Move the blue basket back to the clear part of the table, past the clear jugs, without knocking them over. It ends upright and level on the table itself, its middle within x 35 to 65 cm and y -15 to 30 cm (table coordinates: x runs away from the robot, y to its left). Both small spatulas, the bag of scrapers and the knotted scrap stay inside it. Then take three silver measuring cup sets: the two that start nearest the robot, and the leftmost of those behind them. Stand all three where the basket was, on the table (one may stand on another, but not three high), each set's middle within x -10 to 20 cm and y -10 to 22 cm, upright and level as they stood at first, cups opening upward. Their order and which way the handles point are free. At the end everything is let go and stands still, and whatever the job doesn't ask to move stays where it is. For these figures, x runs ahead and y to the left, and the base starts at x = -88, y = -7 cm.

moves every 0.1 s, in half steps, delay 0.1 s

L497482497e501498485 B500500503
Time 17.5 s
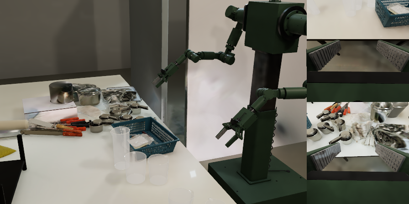C520 R501680815428566479473501596087e633634862 L586695616430567475468501595087e720637656 E500543

L491436491499500502500e502494448
L491392491e506484407
L501374503e504472386
L516382514e504462386
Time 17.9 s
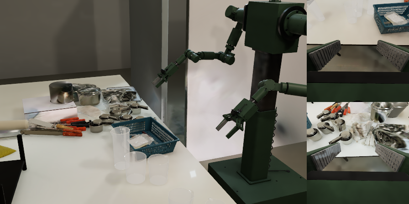C520 R501680815428566479473501596087e633634862 L586675616430567475467500594087e720634641 E500543

L528412518e506462405
L523448512499502497500e504472438
L509482505e499488477
L499494502
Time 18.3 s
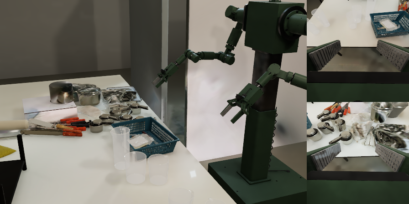C520 R501680815428566479473501596087e633634862 L590662618431568475468501595087e720628626 E500543

hold
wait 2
R504502499e502500501
R516506495497504497500e508502501
R535514491494508492500e517504499
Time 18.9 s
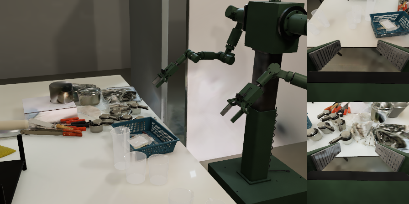C520 R502680815428566479473501596087e634635862 L590662618431568475467501595087e720628626 E500543

R551518487492508491500e527506501
R565520484489512488500e537508502
R580524482488516485500e542508499
R590522482486520485500e550506502
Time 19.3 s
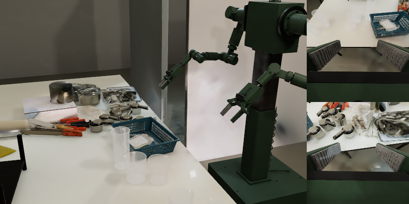C520 R516685811433571481484511598087e641636862 L590662618431568475467501595087e720628626 E500543

R602522484483524482500e554506501
R609518484483526482500e559504501
R616514486482528479500e563500500
R621508490480532478500e567498501
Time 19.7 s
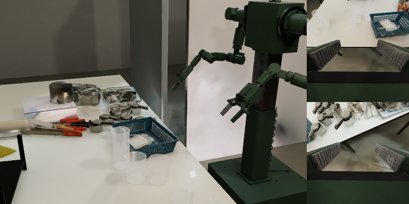C520 R537688808439577484504524597087e652636862 L590662618431568475467501595087e720628626 E500543

R625502493479536480500e571494503
R623496497479538480500e571492503
R622492501478540478500e570488500
R618486506477542480500e570484500
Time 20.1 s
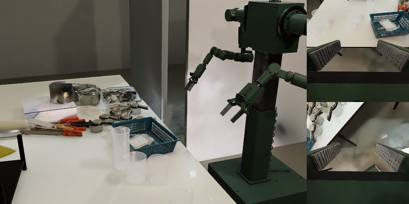C520 R564688808448584487536536586087e667635863 L590662618431568475467501595087e720628626 E500543

R614482511479544480500e567482501
R609480515482542479500e561480499
R600478517483542482500e558478498
R591478518485542482500e555478499
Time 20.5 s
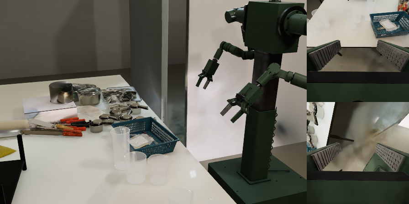C520 R588683811457590490568539562087e681631863 L590662618431568475467501595087e720628626 E500543

R584478520485540482500e549478499
R572480518486536485500e544478502
R561484518490530486500e535480501
R547486516493524489500e528484499
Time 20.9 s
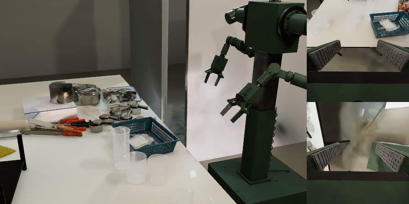C520 R605678815466594491587535535087e691627863 L590662618431568475467501595087e720628626 E500543

R534490511494518492500e521488501
R521494505497510497500e512492502
R508498501e506496502
hold
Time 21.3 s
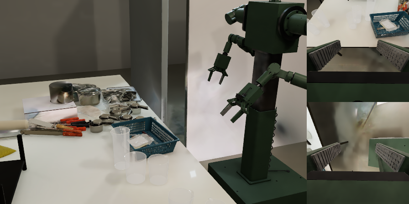C520 R612676817469595492592532524087e695624863 L590662618431568475467501595087e720628626 E500543

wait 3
B504502501
B508505502
B512508503
B515510503
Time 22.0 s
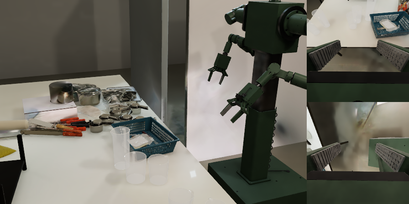C520 R611676817469595492592532524087e694624862 L590662617431568475467501595087e720628625 E500543

B516511504
B517511504
B517511504
B517511504
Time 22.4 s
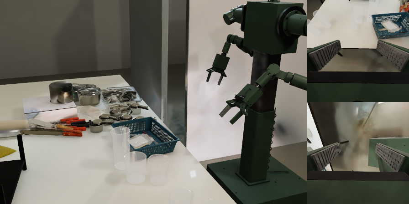C520 R608676812469595492591532525087e691624859 L588662613431568475467501594087e718628622 E500543

B517511504
B516511504
B516511504
B516511504
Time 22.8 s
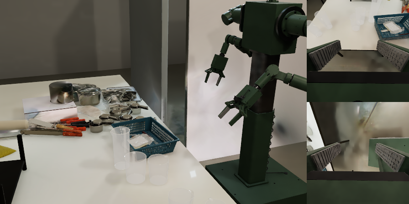C520 R604676807469595492591532525087e686624854 L585662608431568474466501594087e715628617 E500543

B516511505
B517512505
B517512504
B517512504
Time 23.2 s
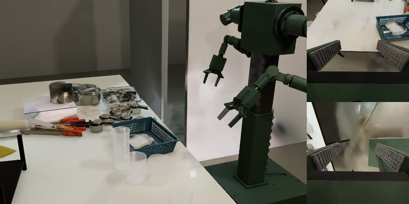C520 R600676802469595491591532526087e682624850 L584662603431568474465501594087e713628614 E500543

B517511504
B516511504
B516511504
B516511504
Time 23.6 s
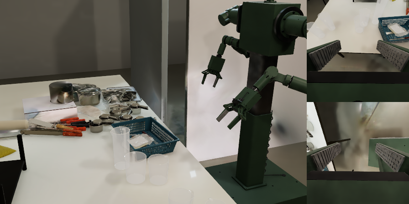C520 R597676798469595491591532527087e679624847 L582662599432568473464501593087e712628610 E500543

B516511504
B517511504
B517511504
B517511504
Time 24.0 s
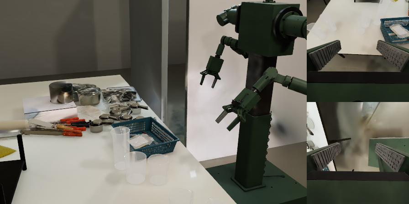C520 R593676793469595491591532528087e675624842 L580662593432568473464501593087e709628606 E500543

B517511505
B516511504
B516511504
B516511504
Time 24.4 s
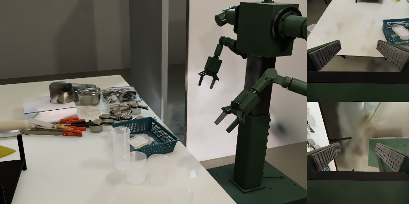C520 R590676788469595491590532528087e671624838 L578662588432568472463501593087e707628602 E500543

B516511504
B517511505
B517511505
B517511504
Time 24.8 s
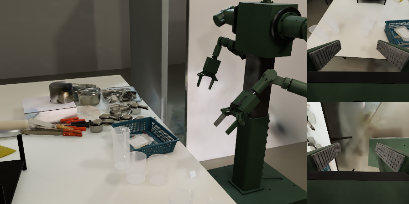C520 R587676784470595490590532529087e668624834 L576662584432568471462501593087e706628599 E500543

B516511504
B516512504
B516511504
B516511504
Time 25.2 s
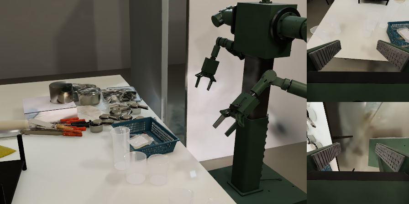C520 R583676779470595490590532530087e664624830 L575662579432568471461501592087e704628595 E500543

B517511504
B517511504
B517511505
B517511505
